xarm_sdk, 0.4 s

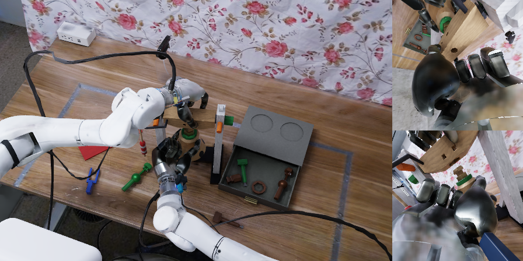R 571 -20 200, 93 -34 16, -36 -91 18, 59, tips -4 -138 242, -5 -213 242, 9 -149 145, 31 -152 138, 49 -153 126. L 580 -42 299, 3 -20 -98, 100 7 1, 41, tips -35 147 228, -35 200 226, -17 159 128, 3 162 122, 21 171 111. Camera -113 -283 1311, 53 19 -83, 33 -94 0
right.set_servo_cartesian([570.7, -19.8, 199.6, 47.6, -76.1, 111.5])
right.set_gripper_position(530)
right.move_thumb(-3.8, -137.6, 241.7)
right.move_index(-5.2, -213.0, 242.4)
right.move_middle(9.2, -149.2, 145.0)
right.move_ring(30.7, -151.9, 138.2)
right.move_little(49.4, -153.1, 126.3)
left.set_servo_cartesian([579.9, -42.2, 298.6, 179.2, 11.5, 93.9])
left.set_gripper_position(364)
left.move_thumb(-35.3, 146.7, 227.5)
left.move_index(-34.9, 199.6, 225.5)
left.move_middle(-17.0, 158.7, 128.0)
left.move_ring(3.2, 162.1, 122.1)
left.move_little(20.7, 170.7, 110.8)

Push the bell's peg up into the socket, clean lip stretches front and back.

right.set_servo_cartesian([573.0, -21.2, 204.5, 45.9, -76.0, 113.1])
right.set_gripper_position(405)
right.move_thumb(-4.0, -137.0, 241.7)
right.move_index(-5.0, -212.4, 242.5)
right.move_middle(9.1, -149.3, 144.8)
left.set_servo_cartesian([580.0, -42.2, 298.6, 179.2, 11.4, 93.9])
left.set_gripper_position(240)
left.move_thumb(-35.3, 146.3, 227.6)
left.move_index(-34.8, 199.4, 225.5)
left.move_little(20.6, 170.8, 110.7)
